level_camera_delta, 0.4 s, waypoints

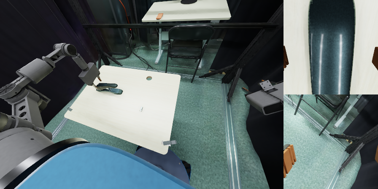R 473 434 282, 13 48 87, 85 -50 15, 68. L -435 540 495, -1 100 0, 25 0 97, 68. Base. Head 27 60. Camera 624, -12 83 55, 99 15 0

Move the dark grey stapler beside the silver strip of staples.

R500500500500500500500 L508518498500500500501 B500500500 E500499
